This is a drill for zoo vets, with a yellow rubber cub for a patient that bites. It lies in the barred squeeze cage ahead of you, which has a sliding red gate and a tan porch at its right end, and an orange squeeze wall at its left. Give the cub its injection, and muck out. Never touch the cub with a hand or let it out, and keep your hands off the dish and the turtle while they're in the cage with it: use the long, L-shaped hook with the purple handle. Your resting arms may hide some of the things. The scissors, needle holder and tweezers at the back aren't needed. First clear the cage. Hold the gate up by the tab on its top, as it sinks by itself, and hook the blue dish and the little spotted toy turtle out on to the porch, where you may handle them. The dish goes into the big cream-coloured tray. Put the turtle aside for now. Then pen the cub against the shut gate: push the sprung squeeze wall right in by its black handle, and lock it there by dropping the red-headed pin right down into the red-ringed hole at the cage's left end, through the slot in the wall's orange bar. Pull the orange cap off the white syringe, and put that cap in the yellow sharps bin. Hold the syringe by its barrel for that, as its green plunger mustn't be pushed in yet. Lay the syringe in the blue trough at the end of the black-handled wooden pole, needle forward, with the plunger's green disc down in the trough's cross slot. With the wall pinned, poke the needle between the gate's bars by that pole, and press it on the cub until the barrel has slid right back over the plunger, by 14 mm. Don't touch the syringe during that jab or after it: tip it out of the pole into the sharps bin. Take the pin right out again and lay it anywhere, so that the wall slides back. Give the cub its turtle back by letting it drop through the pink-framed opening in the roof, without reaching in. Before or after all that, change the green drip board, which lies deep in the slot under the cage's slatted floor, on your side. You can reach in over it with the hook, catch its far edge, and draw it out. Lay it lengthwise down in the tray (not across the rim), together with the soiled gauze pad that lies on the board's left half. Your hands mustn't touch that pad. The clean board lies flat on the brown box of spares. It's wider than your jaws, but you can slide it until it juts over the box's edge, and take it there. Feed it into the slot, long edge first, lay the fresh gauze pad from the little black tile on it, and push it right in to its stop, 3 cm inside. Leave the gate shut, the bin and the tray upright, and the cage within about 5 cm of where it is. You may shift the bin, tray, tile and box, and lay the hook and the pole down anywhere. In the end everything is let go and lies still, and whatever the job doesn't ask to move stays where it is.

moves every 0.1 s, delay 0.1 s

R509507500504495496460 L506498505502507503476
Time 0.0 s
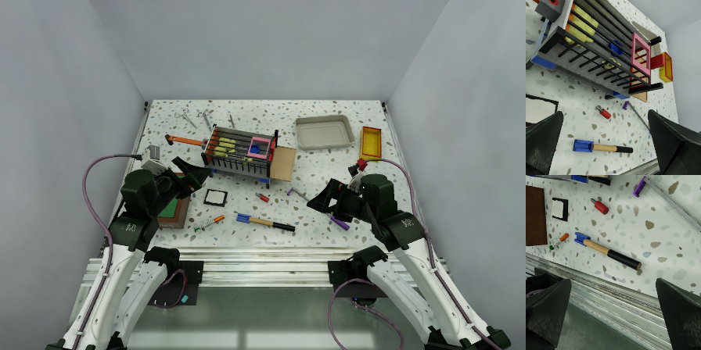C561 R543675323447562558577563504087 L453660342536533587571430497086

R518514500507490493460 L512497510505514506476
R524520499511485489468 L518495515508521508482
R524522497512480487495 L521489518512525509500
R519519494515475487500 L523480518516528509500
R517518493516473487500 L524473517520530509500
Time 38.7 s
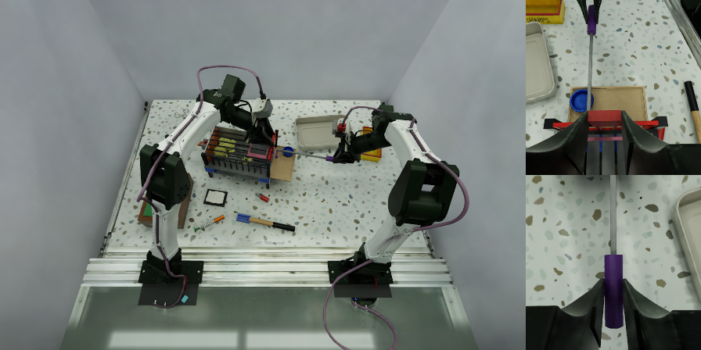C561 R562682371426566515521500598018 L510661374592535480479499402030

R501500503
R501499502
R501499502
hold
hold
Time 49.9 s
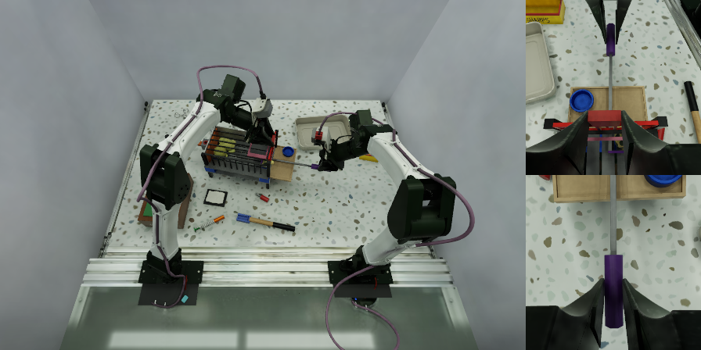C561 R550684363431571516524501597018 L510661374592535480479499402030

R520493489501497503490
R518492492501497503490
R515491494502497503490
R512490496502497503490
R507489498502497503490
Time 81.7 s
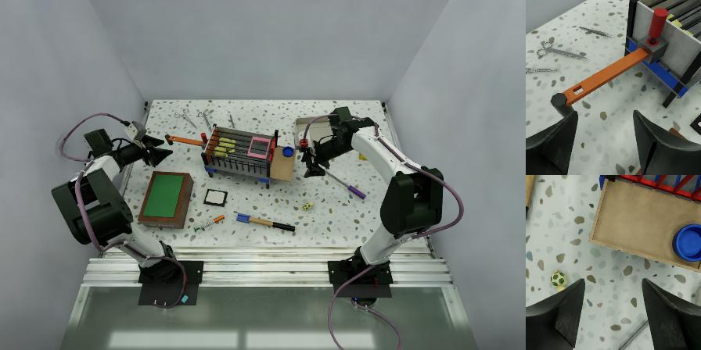C561 R533679363426567502498495600058 L413681382571521567569498427056

R483489548495518504500 L475522529498497504500
R483493547496517504500 L479511533501500506500
R483497544496516503500 L484504532502503507500
R484500537497514502500 L491505524500504506500
R489502528498510501500 L495505514499502504500
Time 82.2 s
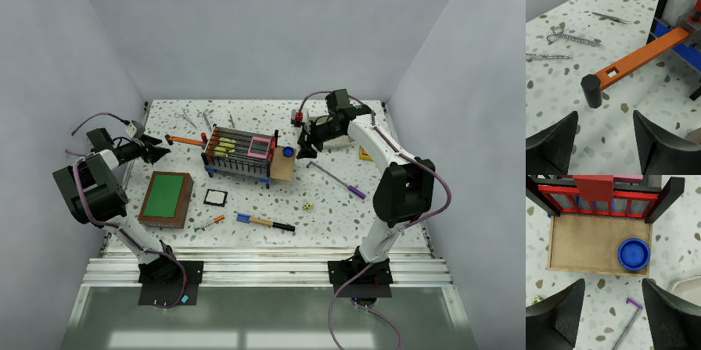C561 R528674377424563513516499599058 L407688391571523566568499427056

R493504521499507500500 L503508511498507503500
R497506516500505499500 L507508510498511502500
R498507513500504498500 L508508512499514502500
R498507513501503498500 L509506506499511501500
R498508512501502498500 L512504499498508499500
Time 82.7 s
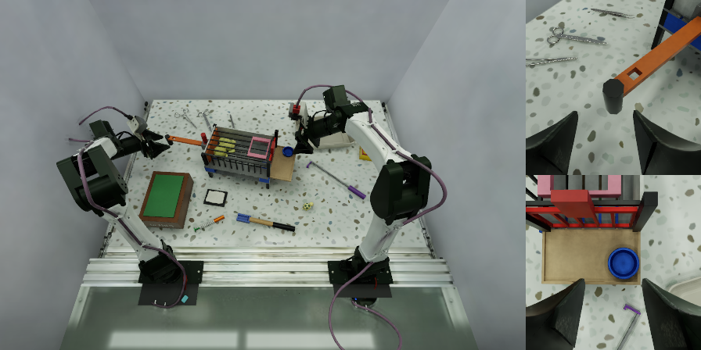C561 R527673379424563515520501598058 L406691396576526560561502421056

R498507511 L513501497498505498500
R499505507 L512498503499503499500
R499501504 L512498507
R500498501 L511499508
R500497500 L508499506
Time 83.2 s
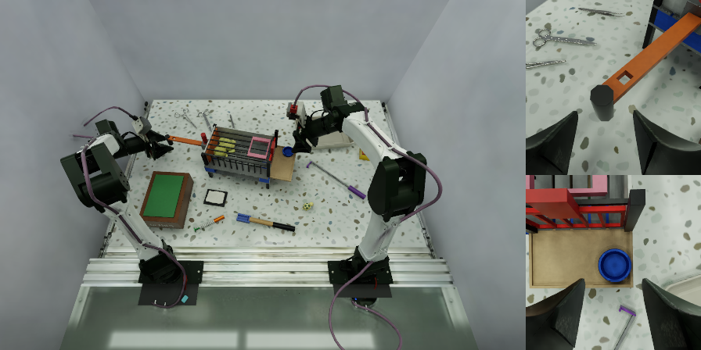C561 R527675382425564517522500598058 L410692396579526555557501418056

L505500503
L503501501
L503501500
L503501500
L503501500
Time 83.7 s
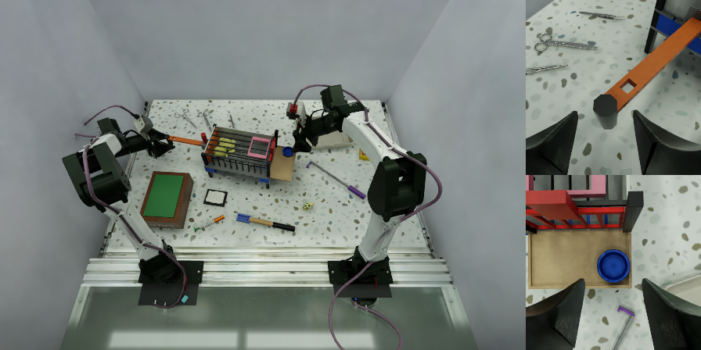C561 R527675383425564517522500598058 L411692397579526555557501418056

L503501500
hold
hold
hold
hold
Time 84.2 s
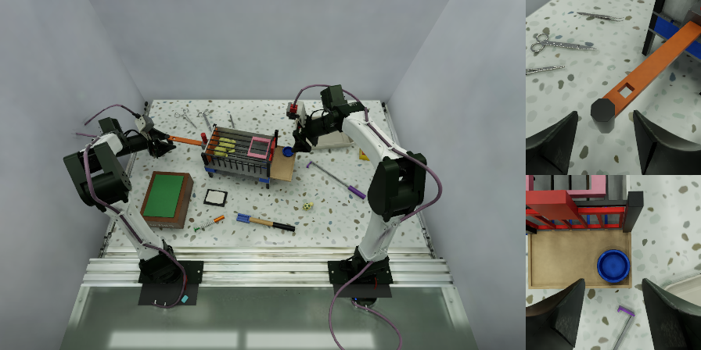C561 R527675383425564517522500598058 L412692397580526555557500418056

R496508500 L499501500500501500460
R493515501 L499501500500501500460
R492518501 L499500500499500500460
R491523501 L499500501500500500482
R493527500 L499500500499500500483
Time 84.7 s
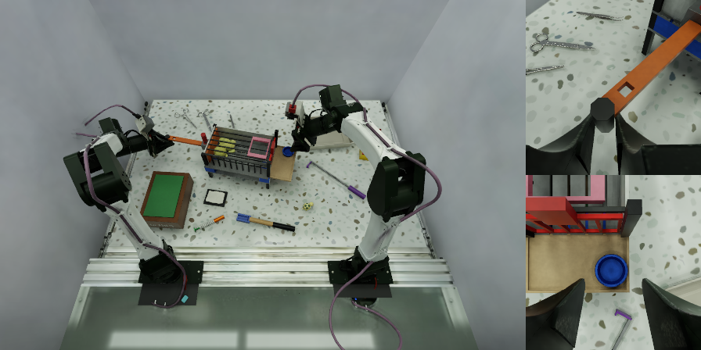C561 R525675383424563518521497598058 L412692397580526555556500417018

R494528500497501499500 L499500500499500500483
R496528500497502499500
R496529499496502499500
R497529499496502499500
R497528500496502498500
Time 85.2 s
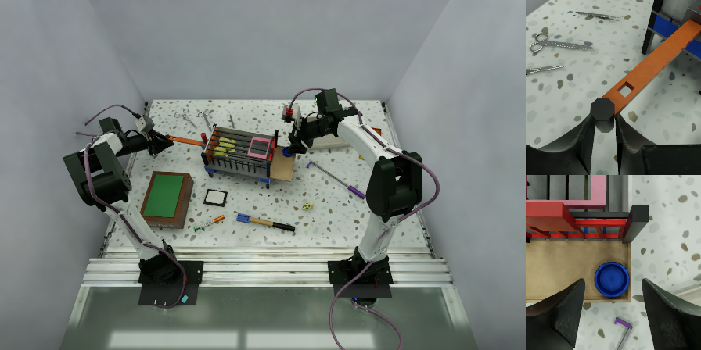C561 R523678384424562518521497598058 L412692397580526554556500417018

R497528500496501498500
R498526498496501498500
R500524497496501498500
R501522497496502498500
R501520497496502498500
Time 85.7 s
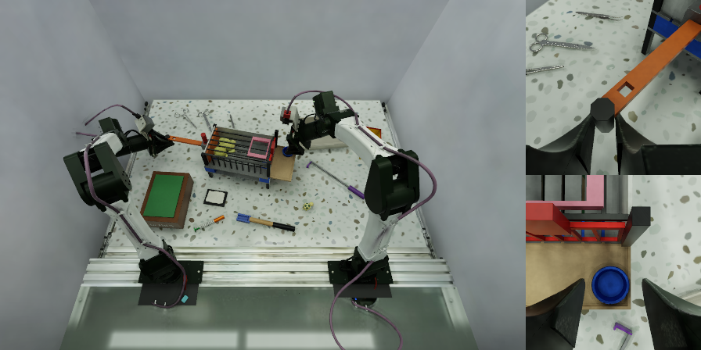C561 R522681384424562518520497598058 L412692397580526554556500417018

R501520497496502498500
R501520496496501498500
R501518496496501498500
R501512498
R501505500
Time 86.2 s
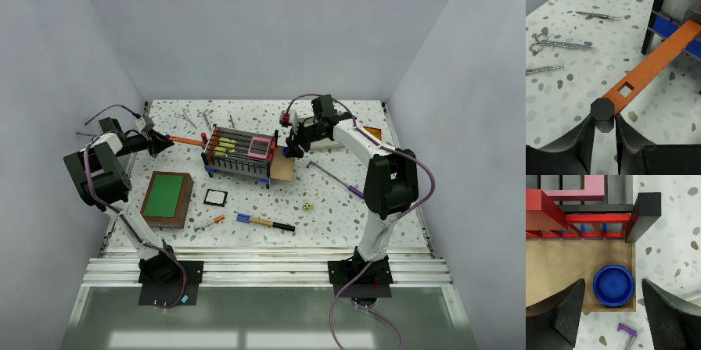C561 R522685383425564517521499598058 L412692397580526554556500417018

hold
R500498501
hold
hold
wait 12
R500499500500500501460 L511500498
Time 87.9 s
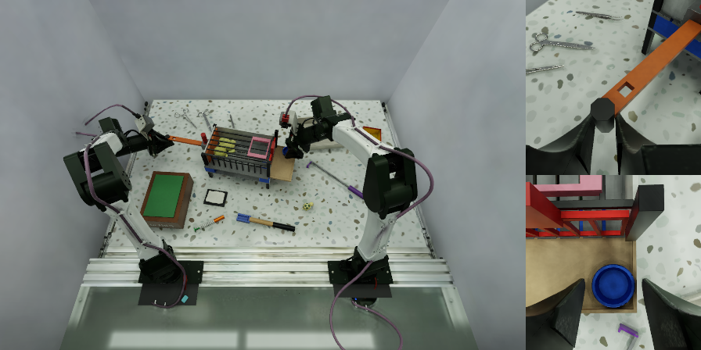C561 R522686384425564517522500598058 L412692397580526554556500417018

R500499500500500501460 L523500495
R500499500500500501460 L533500493
R500499500501500500460 L542500491
R500499500501500500460 L546500490
R500499500501500500460 L547500489
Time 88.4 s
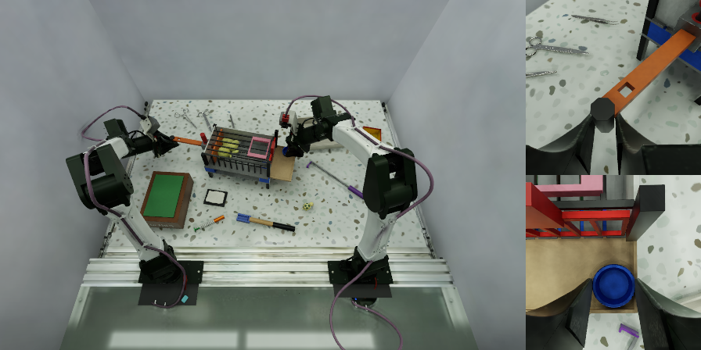C561 R522686383425564517522500598043 L418692396579526555557500418018

L547500489
L548500489
L546500489
L543501490
L536501492
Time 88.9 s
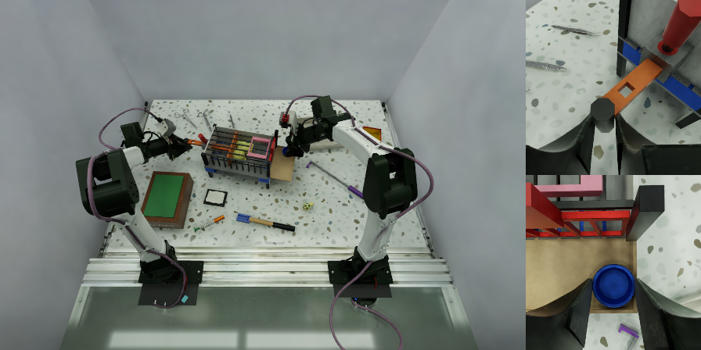C561 R522686383425564517522500598043 L432692393579526555557499418018

L531501493
L528501493
L522500494
L521501495
L520501495
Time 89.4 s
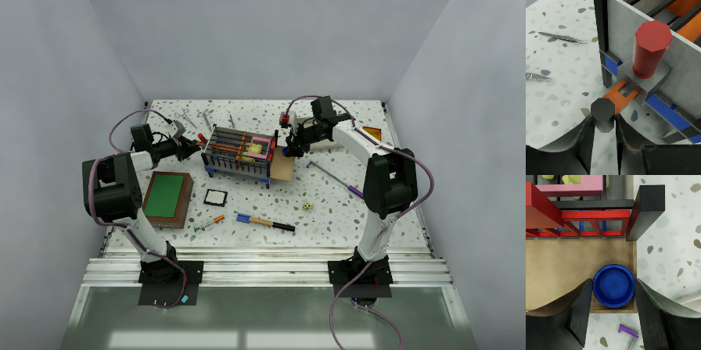C561 R522686383425564517522500598043 L439692391579526555557499418019

L521501495
L521501495
L521501495
L521501495
L518501495
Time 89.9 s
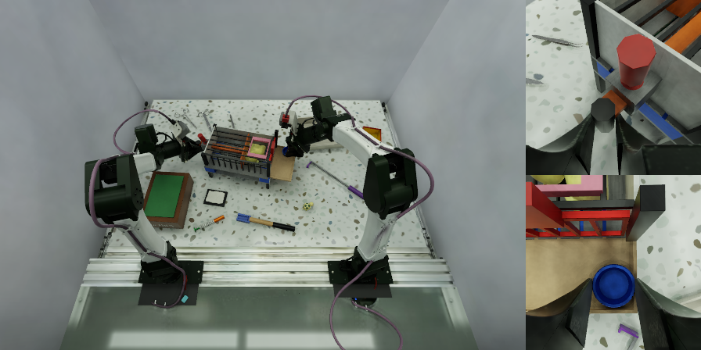C561 R522686383425564517522500598043 L443692390580526555557499418019

L515501496
L513501496
L513501496
L513501496
L513501496
L513501496
L513501496
L513501496
R502484502 L510501497
R505470504500501500490 L507500498
R504470504 L507500498
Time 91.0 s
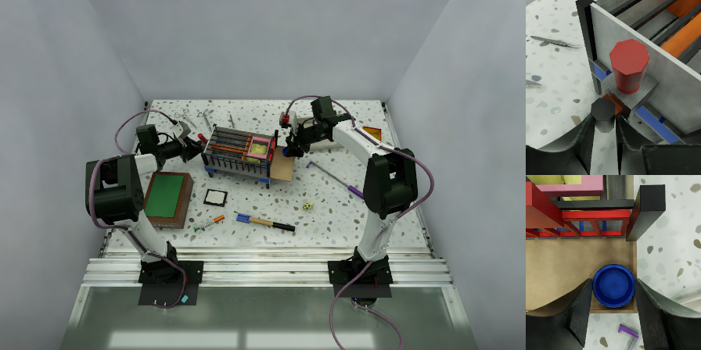C561 R522686383425564517522500598043 L443692390579526555557498418019

R510469517501503501490 L505500498
R518475526501505502490 L503500499
R523480532501507502490 L501500499
R526495539500507501490 L499500500
R524514538496506501490 L497500500
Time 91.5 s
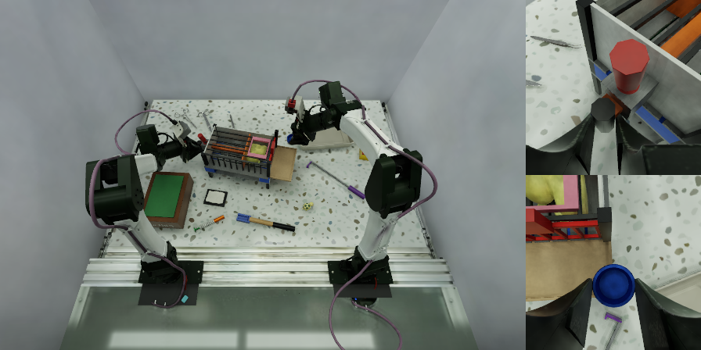C561 R527674390425562524527495596043 L443692390579526555557498418019

R520525536494504500490 L495499501
R521531535495504500490 L497499500
R522528535497504501490 L499499500
R522525534498503501490
R522524537500503501490
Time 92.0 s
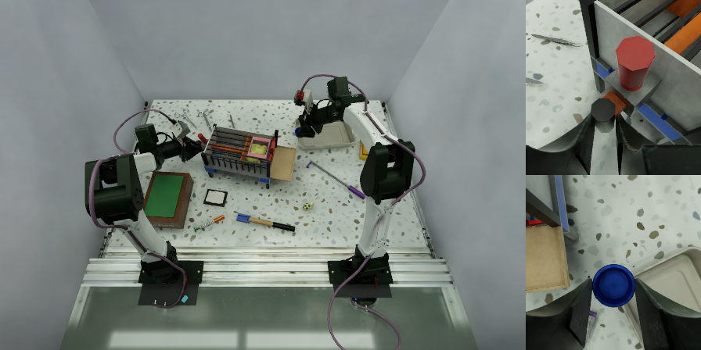C561 R535681403428564528535498594043 L442692391579527555557498418019

R522526538500503501490
R521528534499503501490
R517533533498504501490 L504499499
R514537531498504501490 L507499498
R510536526498503501490 L508499498
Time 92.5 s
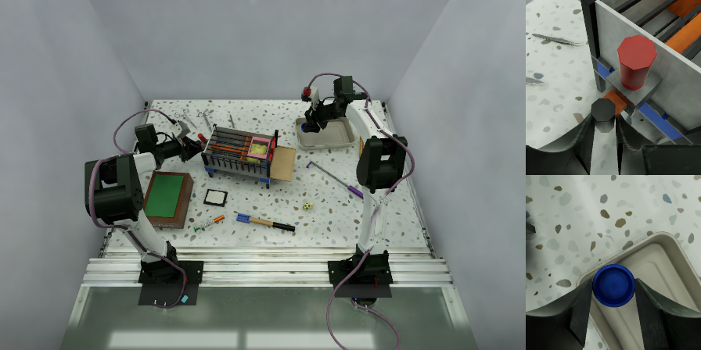C561 R543689415430564532540498592043 L442692391579527555557498418019

R507536520 L509499498
R505533515 L510499498
R505529513 L511499497
R504526510 L511499497
R504530506 L512499497
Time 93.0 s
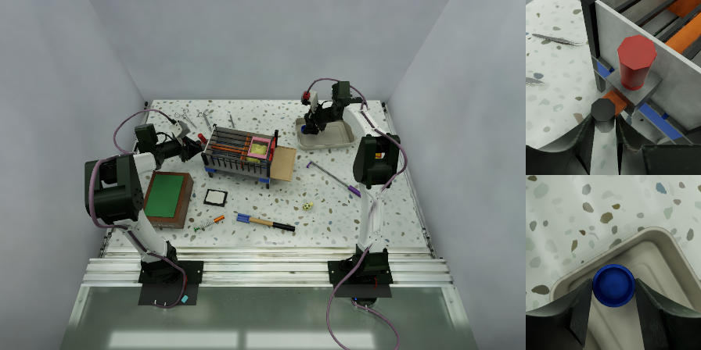C561 R544698420430564533541497591043 L442692391579527555557498418019

R505532504 L513499497
R505533503497501501490 L514499497
R505532503497501501490 L514500496
R505531503497501501490 L514500496
R504529502497501501490 L513499497
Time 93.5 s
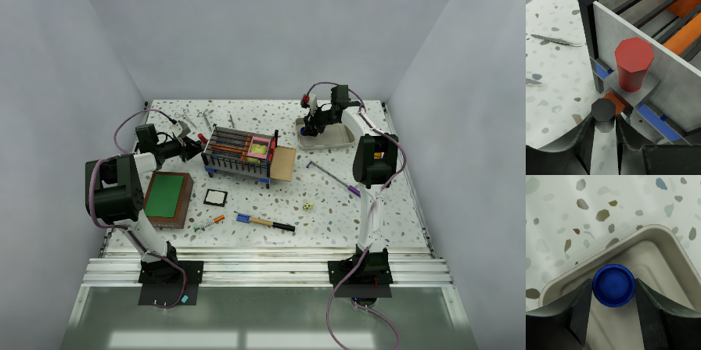C561 R544702421430563534541497591043 L442692390579527555557498418019

R504525502497501501490 L515500496
R504523501497501501490 L516500496
R504521501497501501490 L516500496
R504521501497501501490 L515500496
R504520500496501501490 L515500496
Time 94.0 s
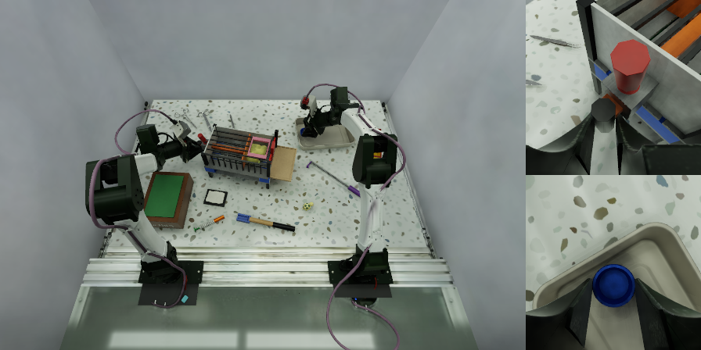C561 R544704421430563534541496591043 L443692390579526555557498418019

R504519501496501501490 L515500496
R504518500496501501490 L515500496
R502511500 L515500496
L515500496
R498497502 L515500496
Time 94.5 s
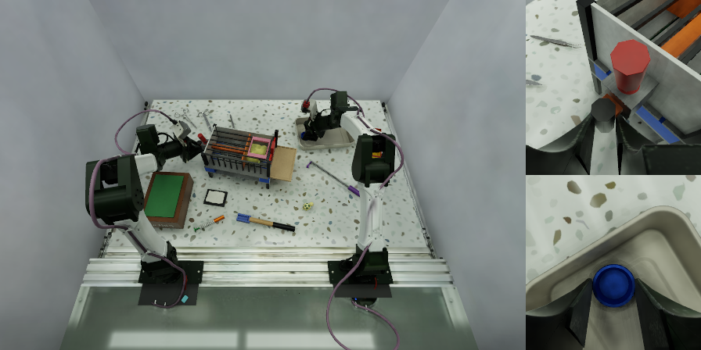C561 R546710421431564533542500591043 L443692390579526555557498418019

R498497501 L515500496
R498497501 L515500496
R498497501 L515500496
R498497501 L515500496
R498497501 L515500496
R498497501 L515500496
R498497501 L515500496
R498497501 L515500496
R499498501 L515500496
L515500496
L515500496
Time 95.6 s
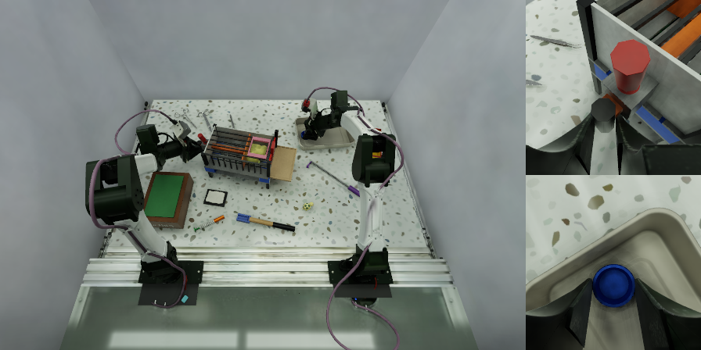C561 R546709422431564533543499590043 L443692390579526555557498418019

L515500496
L515500496
L515500496
L515500496
L515500496
R500500499500500500514 L515500496
R500500499500500500510 L515500496
R500500499500500500509 L515500496
L515500496
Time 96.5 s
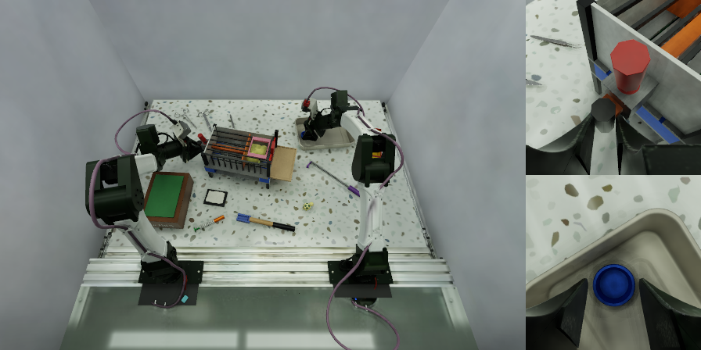C561 R546709422431564533543499590053 L443692390579526555557498418019

L515500496
L515500496
L515500496
L515500496
R501482498 L515500496
R503463497 L515500496
R497445494500499500481 L515500496
R491427495502499501481 L515500496
R474423490503499503486 L515500496
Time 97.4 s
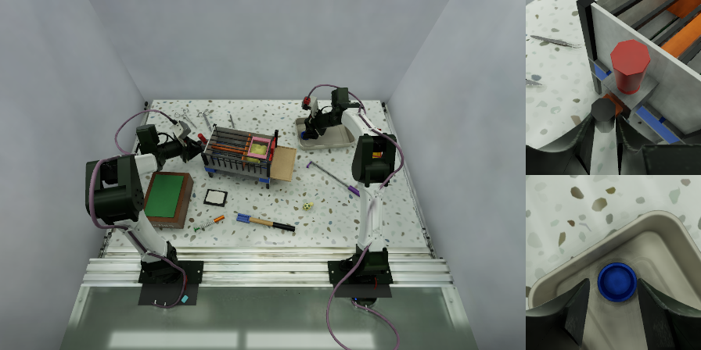C561 R546704421431564532543501590042 L443692390579526555557498418019

R461424484503500505500 L515500496
R463440484502500505500 L515500496
R455440483503500507500 L515500496
R455444483503501508500 L515500496
R452443483503502509500 L515500496
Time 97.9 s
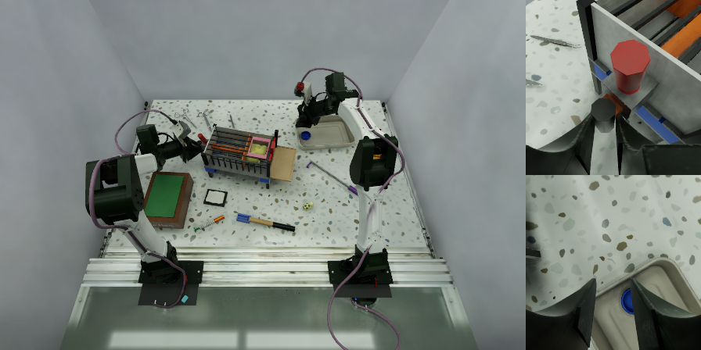C561 R533686418427560532541502591035 L443692390579526555557498418019

R449437484505503510500 L515500496
R442434483507502510500 L515500496
R440436481507502510500 L515500496
R446446483507503508500 L515500496
R454457485506504506500 L515500496
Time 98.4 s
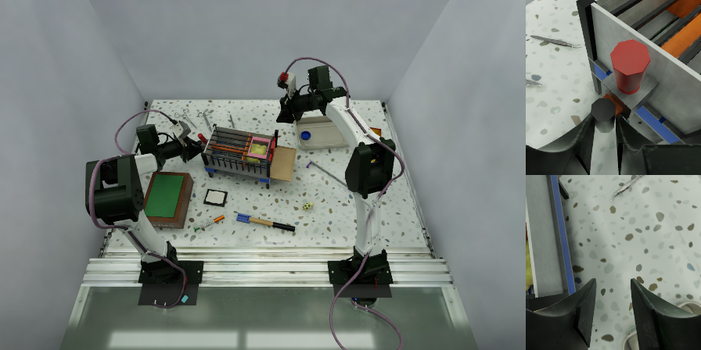C561 R512669410420551531540505592035 L443692390579526555557498418019

R461465488506505505500 L515499496
R478473495506506503500 L515500496
R477474495507506503500 L515500496
R474472493508506503500 L515500496
R467470489509506503500 L515500496
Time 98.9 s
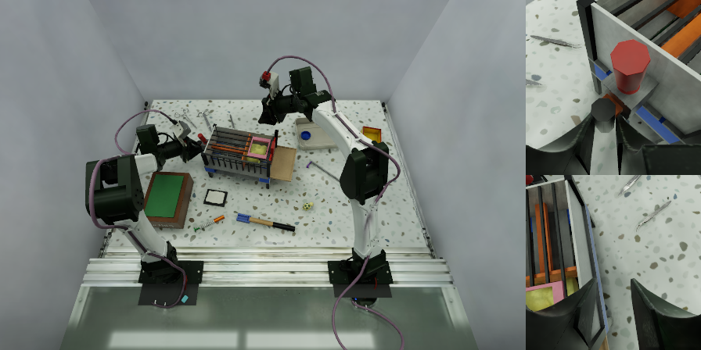C561 R497665404418547531539508592035 L443692390579526555557498418019

R459470484509505504500 L515500496
R457470483510504504500 L515500496
R460471486510505505500 L515500496
R463474489510506505500 L515500496
R464477490509507505500 L515500496
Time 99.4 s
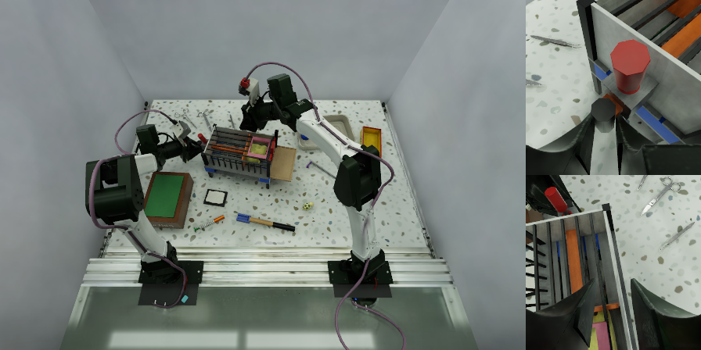C561 R480663395416545531537506593035 L443692390579526555557498418019

R463478489509507506500 L515500496
R462479488510507507500 L515500496
R461483488509507507500 L515500496
R462485488509507507500 L515500496
R461487493509507507500 L515500496
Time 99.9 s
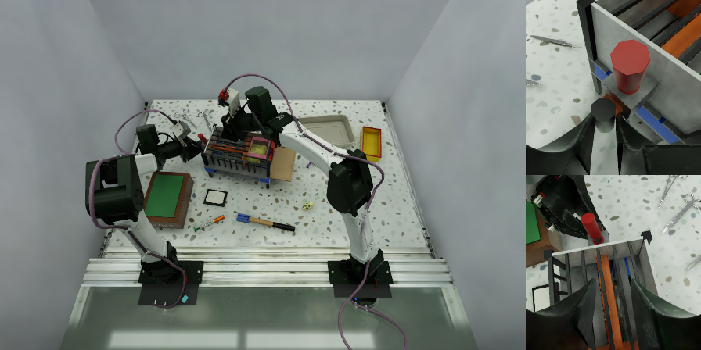C561 R465665387415541532537505593035 L443692390579526555557498418019

R463493497509508507500 L515500496
R471499503507508506500 L515500496
R476510511505508504500 L515500496
R481516517503507502500 L515500496
R486515519503507501500 L515500496
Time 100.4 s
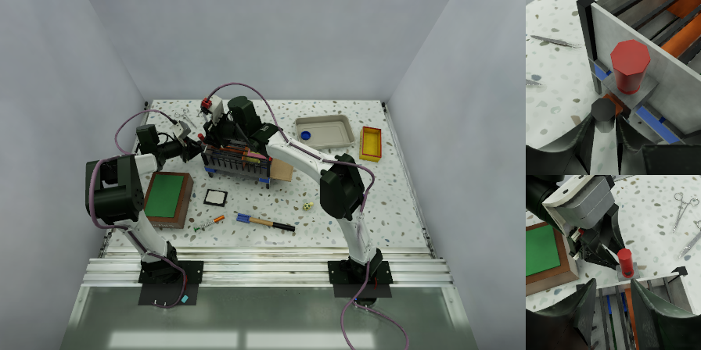C561 R452664381413534535537502593035 L443692390579526555557498418019

R486506519504506502500 L515499496
R487494516505506504500 L515500496
R487495514505505503500 L515500496
R488496512504505503500 L515500496
R489497512504505502500 L515500496
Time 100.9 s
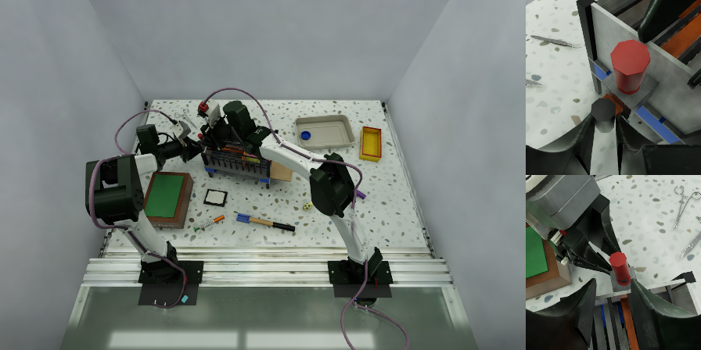C561 R448670385413535536539503592035 L443692390579526555557498418019

R489498512504505502500 L515500496
R489498512504505502500 L515500496
R491498511504505501500 L516500496
R493497509503505501500 L515500496
R496497509503505501500 L515500496
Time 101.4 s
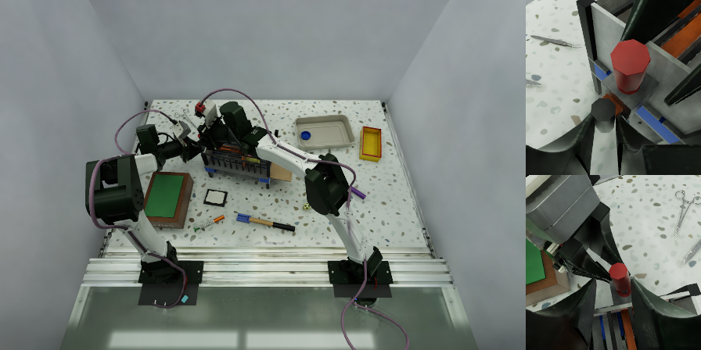C561 R445671386413533536539502592035 L443692390579526555557498418019

R497496508503504501500 L515500496
R497496508503504501500 L515500496
R497496508503505501500 L515500496
R497496507503504501500 L515500496
R498496505502503501500 L515500496
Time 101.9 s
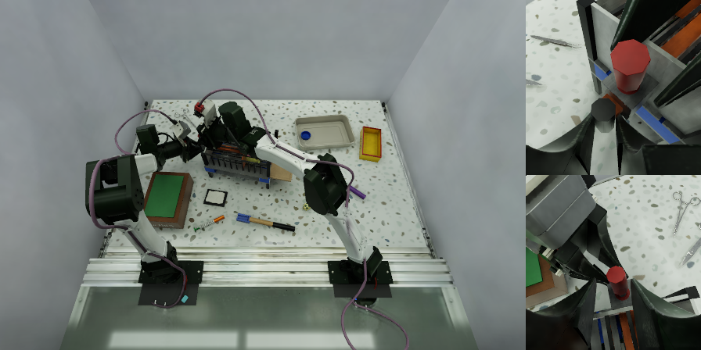C561 R445671387414533539542501591035 L443692390579526555557498418019

R499495504 L515500496
R499495503 L515500496
R499495502 L515500496
R499495501 L515500496
R500497500 L515500496
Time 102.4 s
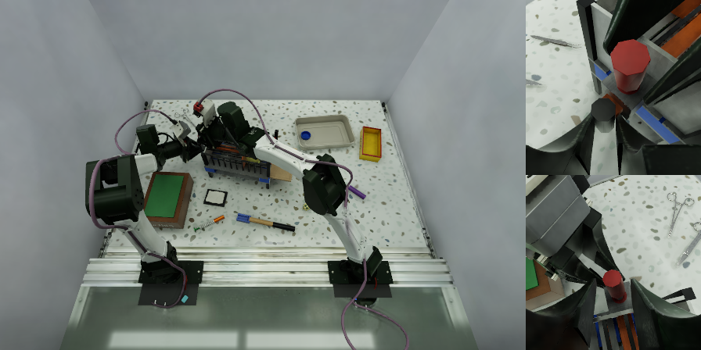C561 R444670388415532541543500590035 L443692390579526555557498418019

L515500496
L515500496
L515500496
L515500496
L515500496
L515500496
R503501502500500499485 L515500496
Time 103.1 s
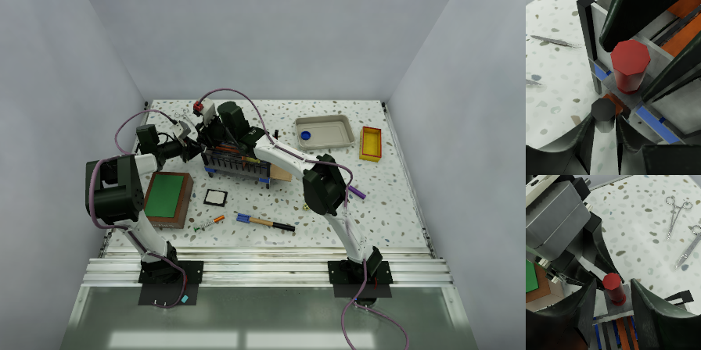C561 R444670388414532541543500590035 L443692390579526555557498418019

R505501504500500499485 L515500496
R506501504500500499488 L515500496
R506501504 L515500496
R506501503 L515500496
R506501503 L515500496
R506501503 L515500496
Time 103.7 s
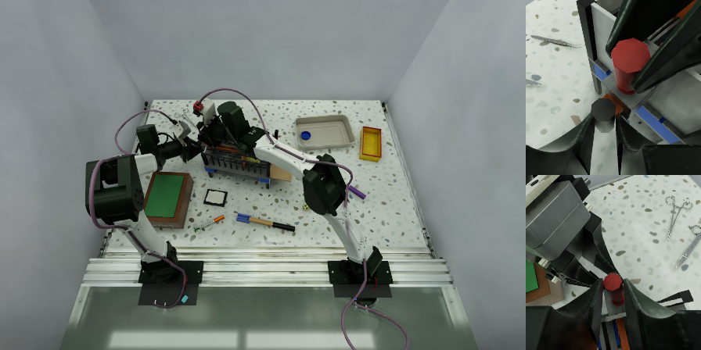C561 R444670388414532541543500590021 L443692390579526555557498418019

R505501502 L515500496
R505501502 L515500496
R504501501 L515500496
R503501500 L515500496
R502502499 L515500496
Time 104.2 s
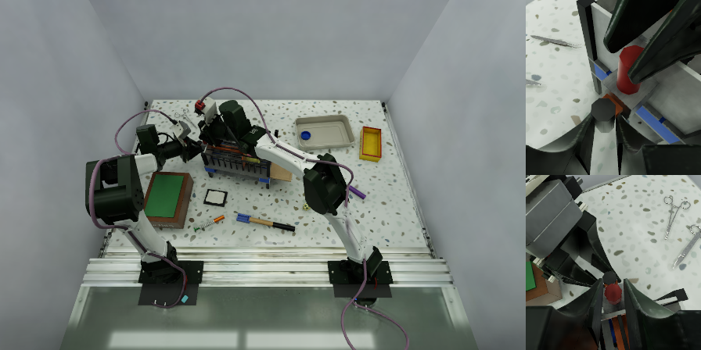C561 R445670389414531541543500590021 L443692390579526555557498418019

R501502498 L515500496
R501502498 L515500496
R501502499 L515500496
R501501499 L515500496
L515500496
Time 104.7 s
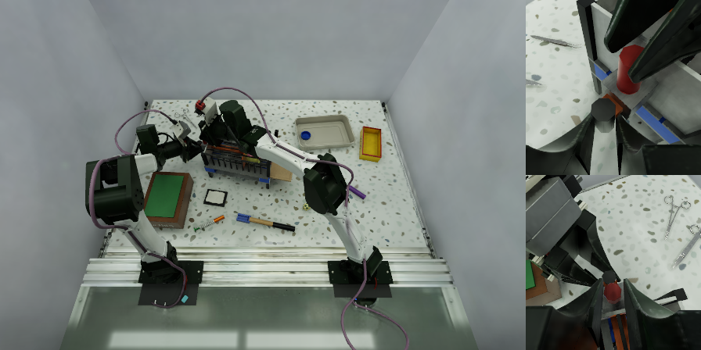C561 R445670389414532541543500590021 L443692390579526555557498418019

L515500496
L515500496
L515500496
L515500496
L515500496
L515500496
L515500496
R500498500 L515500496
L515500496
L515500496
L515500496
L515500496
L515500496
L515500496
R500497500500501501510 L511500497
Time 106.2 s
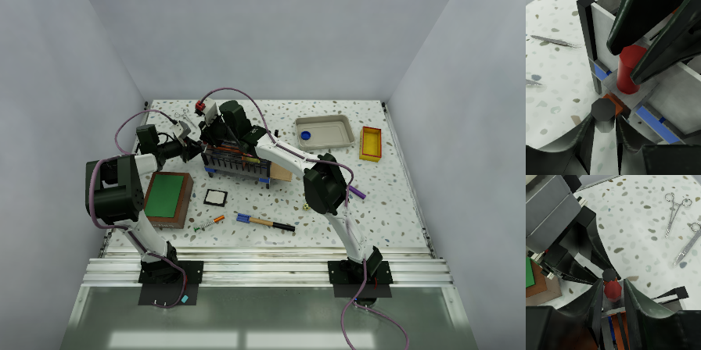C561 R446671389415533540543500590021 L443692390579526555557498418019

R500495500500501501510 L506500498
R508484496500501501508 L502500499
R516472492 L497500500
R529468488500500499500 L498500500502501501526
R538466487500500499500 L498500500502501501526
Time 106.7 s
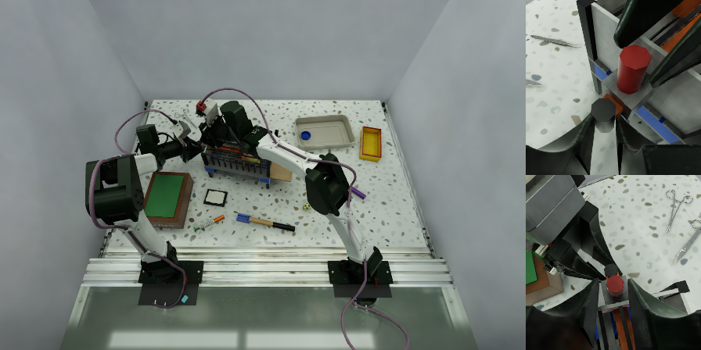C561 R448670387415534540543500590029 L443692390579527555557498418019

R543468487500500498500 L501500499502502500525
R545477487 L506499497503504500500
R543485484499499497500 L505498498504504501500
R542493481498499496500 L505497500505504501500
R529496486498498497500 L504497500505504501500
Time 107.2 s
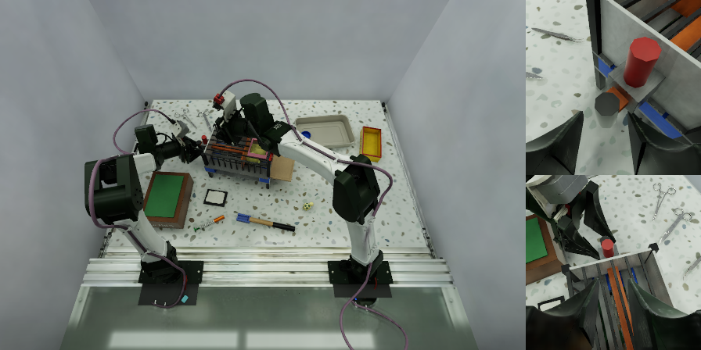C561 R466659382417536542545500589029 L442693390579528555559495419044

R530496486498498497500 L496493496505503501500
R532495485499498498500 L488490493505502502500
R540499481498498497500 L480488489503501501500
R531497485498498498500 L481487490
R530492485 L481483485502498503484
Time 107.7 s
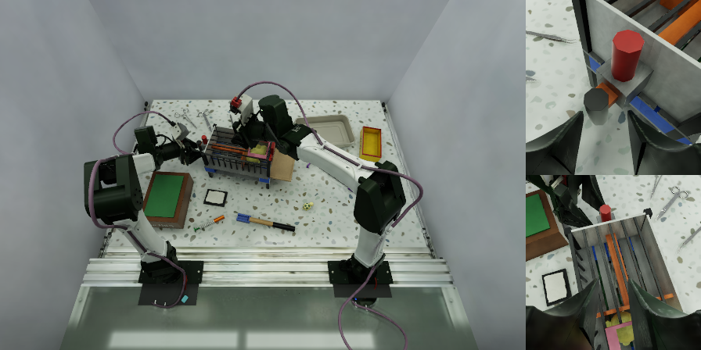C561 R478658377418540541545500589029 L441693388581527552555496417044

R531494484 L485480480502498506484
R538502479498498498500 L486480473501498508488
R530501484 L487486476501498507500
R530498485 L493497470497497509500
R530501483 L500508464493497512500
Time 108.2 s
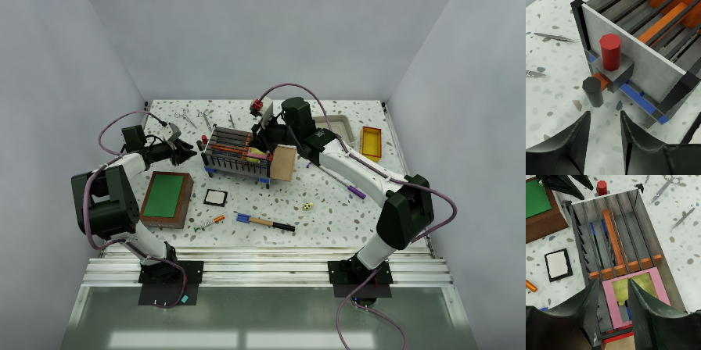C561 R492653371418539543546499589029 L437685382579529554555502417029

R537507480498497499500 L505512455490496515500
R529506484498497499500 L502510463491496513500
R529505484499497499500 L506512464491498514500
R529508482499496499500 L506516464489498515500
R536514479497497499500 L508520458487498517500
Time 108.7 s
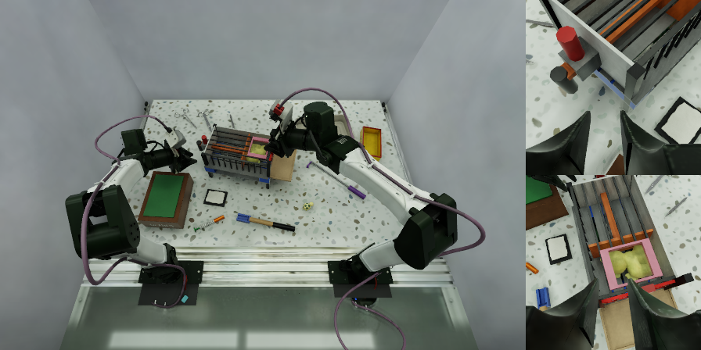C561 R505654365418539543546499589029 L440685371574542552556504417029

R528512484497497499500 L506517463489498514500
R527511483498497499500 L504516464489498515500
R527515481498496499500 L502519464488497515500
R534523478496496498500 L505521459487498517500
R527518483496496499500 L502518465489498514500
